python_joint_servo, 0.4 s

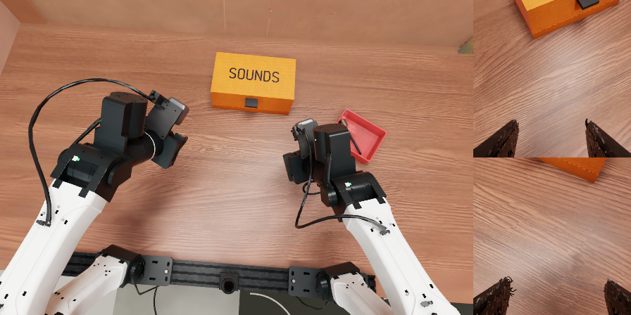R joints 17 69 46 -32 -4 -7, 301 -149 137, 54 22 -81, 41 -91 2, 64. L joints -14 68 62 -46 10 11, 297 142 218, 55 -31 -77, -49 -87 0, 45. Camera 56 -8 814, 32 2 -95, 7 -100 1
right.servo_j([0.305, 1.210, 0.811, -0.550, -0.064, -0.116])
right.gripper.move(0.064)
left.servo_j([-0.251, 1.185, 1.075, -0.808, 0.169, 0.197])
left.gripper.move(0.045)

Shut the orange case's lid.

right.servo_j([0.286, 1.156, 0.834, -0.574, -0.175, -0.196])
left.gripper.move(0.046)
